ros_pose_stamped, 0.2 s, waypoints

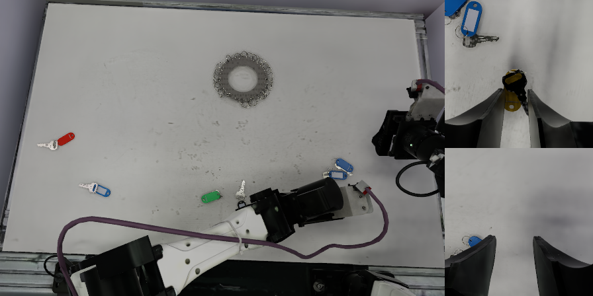R 348 -369 107, 59 2 -81, 4 -100 1, 41. L 192 -208 64, 13 -71 -70, -98 -21 3, 27. Camera 158 17 767, 22 0 -97, 4 -100 1
right_pose: {position: {x: 0.3475, y: -0.3689, z: 0.1067}, orientation: {x: -0.950, y: -0.019, z: -0.311, w: 0.003}}
right_gripper: {position: 0.0407}
left_pose: {position: {x: 0.1919, y: -0.2082, z: 0.0642}, orientation: {x: 0.720, y: -0.575, z: 0.293, w: 0.256}}
left_gripper: {position: 0.0268}

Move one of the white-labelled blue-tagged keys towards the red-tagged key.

right_pose: {position: {x: 0.3455, y: -0.3660, z: 0.1047}, orientation: {x: -0.953, y: -0.021, z: -0.302, w: 0.006}}
right_gripper: {position: 0.0416}
left_pose: {position: {x: 0.1877, y: -0.2539, z: 0.0723}, orientation: {x: 0.720, y: -0.551, z: 0.335, w: 0.256}}
left_gripper: {position: 0.0000}
